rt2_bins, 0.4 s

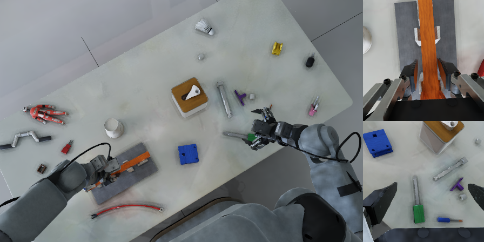R 279 -335 192, 54 25 -81, 67 -71 23, 100. L 374 151 84, 1 -30 -96, -100 -3 0, 30. Camera 143 0 1365, 21 -12 -97, -48 -88 0

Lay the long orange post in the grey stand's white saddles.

0 128 128 128 128 128 128 0 128 128 128 128 128 128 177
